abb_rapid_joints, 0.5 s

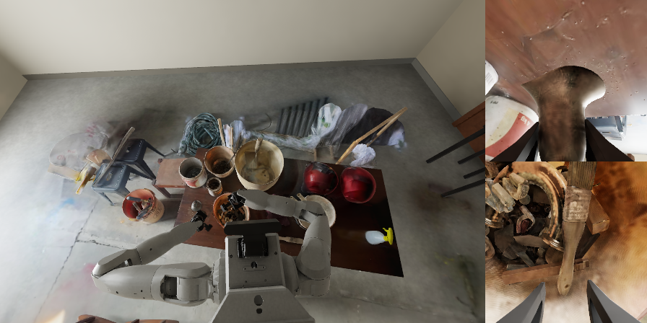R joints -44 -28 75 109 36 -44 81, 413 72 173, 5 17 -98, 87 48 13, 37. L joints 15 76 -64 -127 -60 27 58, 359 317 121, 44 16 -89, -69 69 -22, 38. Camera 48 35 1450, 47 -3 -88, -7 -100 0
T_ROB_R: MoveAbsJ [-43.7,-28.0,74.8,108.9,35.8,-43.9,81.4], vmax, fine, tool0;
T_ROB_R: g_MoveTo 37.5;
T_ROB_L: MoveAbsJ [15.4,75.6,-63.6,-126.8,-59.9,26.7,58.2], vmax, fine, tool0;
T_ROB_L: g_MoveTo 38.2;

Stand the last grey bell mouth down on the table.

T_ROB_R: MoveAbsJ [-43.4,-27.9,75.0,108.5,35.9,-43.5,81.0], vmax, fine, tool0;
T_ROB_R: g_MoveTo 38.1;
T_ROB_L: MoveAbsJ [13.0,67.0,-70.7,-119.3,-82.4,31.0,67.8], vmax, fine, tool0;
T_ROB_L: g_MoveTo 0.0;
